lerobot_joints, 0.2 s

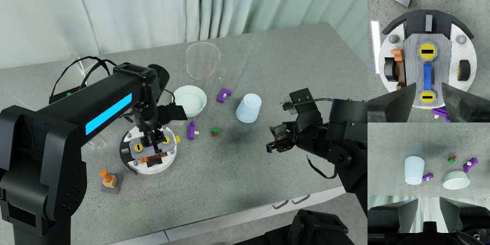R joints -24 44 28 -30 -21 -20, 246 -296 210, 71 7 -70, -9 100 0, 34. L joints -35 125 97 -60 -1 52, 352 17 117, 0 -1 -100, 100 6 0, 36. Camera 28 15 713, 50 -15 -85, -26 -96 1
{"right_j1.pos": -24.3, "right_j2.pos": 44.4, "right_j3.pos": 27.9, "right_j4.pos": -29.8, "right_j5.pos": -20.7, "right_j6.pos": -20.3, "right_grip.pos": 41, "left_j1.pos": -34.5, "left_j2.pos": 125.2, "left_j3.pos": 97.5, "left_j4.pos": -59.9, "left_j5.pos": -0.5, "left_j6.pos": 52.0, "left_grip.pos": 43}

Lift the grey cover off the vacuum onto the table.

{"right_j1.pos": -24.3, "right_j2.pos": 44.4, "right_j3.pos": 27.9, "right_j4.pos": -29.8, "right_j5.pos": -20.7, "right_j6.pos": -20.3, "right_grip.pos": 43, "left_j1.pos": -34.7, "left_j2.pos": 125.4, "left_j3.pos": 97.2, "left_j4.pos": -60.1, "left_j5.pos": -0.6, "left_j6.pos": 52.2, "left_grip.pos": 44}
